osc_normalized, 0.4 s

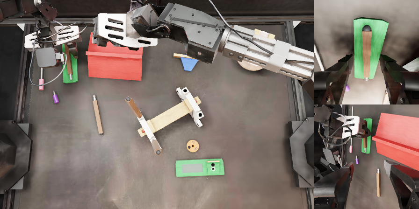R 274 129 184, 20 68 -71, 17 -73 -66, 49. L 302 289 20, -26 -4 -97, 19 -98 -1, 42. Camera 4 -1 705, 20 1 -98, -1 -100 -1

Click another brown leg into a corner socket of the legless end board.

[0.000, 0.000, 0.000, 0.000, 0.000, 0.000, -0.71, 0.001, -0.003, 0.001, 0.000, 0.000, 0.000, 1.00]
